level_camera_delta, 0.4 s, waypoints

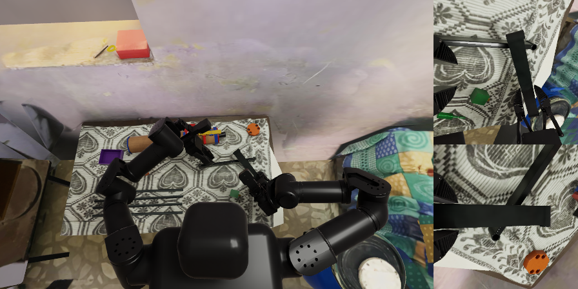R 179 1072 238, 1 82 57, 76 -38 53, 35. L -33 1014 305, 60 72 -35, 6 -47 -88, 28. Camera 1153, -1 94 35, 100 1 0

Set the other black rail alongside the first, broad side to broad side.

R457492514521458480483 L500500500500500500501
